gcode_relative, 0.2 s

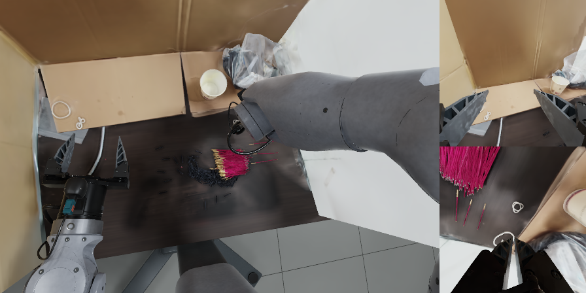R 412 -186 81, 19 -28 -94, 86 51 3, 2. L 351 202 196, 95 -13 -29, -14 -99 -1, 83. Camera 271 68 713, 9 -22 -97, -10 -97 21

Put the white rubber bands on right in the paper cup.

T1 G91 G1 X23.6 Y29.6 Z22.8 A5.5 B0.8 C-0.8 S0.0
